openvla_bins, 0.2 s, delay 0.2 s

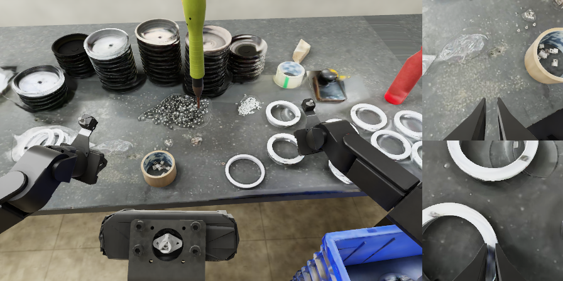R 258 9 813, -13 14 98, 97 -18 15, 8. L -267 54 691, 21 6 98, 93 28 -22, 12. Camera 665, 0 -63 -78

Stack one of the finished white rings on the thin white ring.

98 129 110 129 119 119 16 128 128 128 128 128 128 32
